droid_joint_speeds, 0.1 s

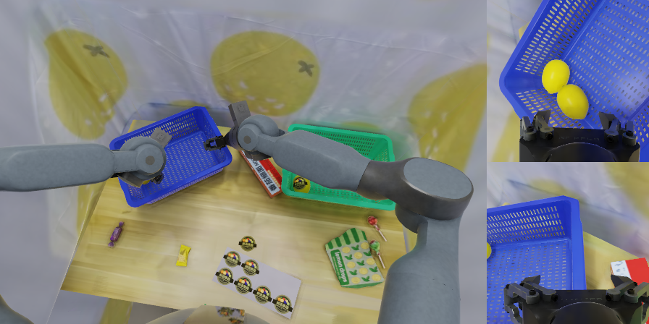R joints 20 68 -68 81 115 -31 28, 602 99 97, 40 45 -80, 54 -82 -19, 103. L joints -50 -41 104 -112 -139 38 -67, 462 319 99, 27 37 -89, -29 -85 -45, 74. Camera 131 -36 863, 46 5 -88, 11 -99 0

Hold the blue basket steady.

[0.00, 0.01, 0.00, 0.00, 0.00, 0.00, -0.01, 0.03, 0.03, 0.01, 0.02, 0.01, 0.04, -0.03, 0.02, 0.29]
